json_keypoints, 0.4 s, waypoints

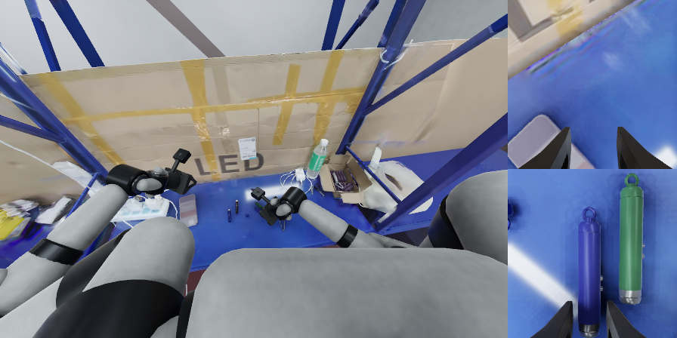R 404 17 15, 26 31 -91, 76 -65 0, 19. L 460 307 175, 58 -28 -77, -42 -91 1, 27. Base. Camera 66 62 652, 70 1 -72, 0 -100 -1
{"right": {"points": [373.2, -20.5, 125.2, 389.3, 29.5, 15.5, 419.4, 4.0, 15.4]}, "left": {"points": [390.3, 340.5, 267.1, 450.1, 286.4, 175.3, 469.7, 328.5, 175.0]}, "base": [0.0, 0.0, 0.000]}

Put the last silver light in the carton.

{"right": {"points": [373.5, -19.4, 125.6, 389.7, 31.2, 16.2, 420.0, 5.9, 16.1]}, "left": {"points": [390.3, 340.5, 267.1, 450.2, 286.6, 175.3, 469.6, 328.3, 175.0]}, "base": [-0.1, 0.0, 0.001]}
